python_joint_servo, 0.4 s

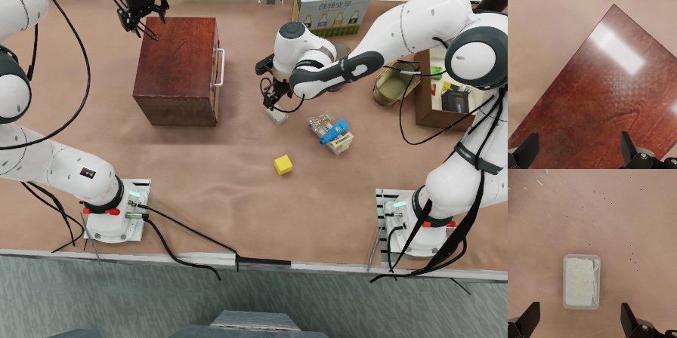R joints 12 34 41 -112 -29 135 30, 380 -45 82, -2 1 -100, 64 -77 -2, 88. L joints -17 -9 1 -121 -1 111 -56, 483 383 325, 0 1 -100, 65 -76 0, 88. Camera -248 27 1080, 34 2 -94, 4 -100 0
right.servo_j([0.213, 0.586, 0.723, -1.955, -0.507, 2.349, 0.520])
right.gripper.move(0.088)
left.servo_j([-0.288, -0.152, 0.015, -2.119, -0.019, 1.934, -0.973])
left.gripper.move(0.088)

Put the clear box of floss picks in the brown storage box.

right.servo_j([0.238, 0.613, 0.708, -1.943, -0.554, 2.359, 0.571])
left.servo_j([-0.279, -0.139, 0.010, -2.088, -0.029, 1.913, -0.945])
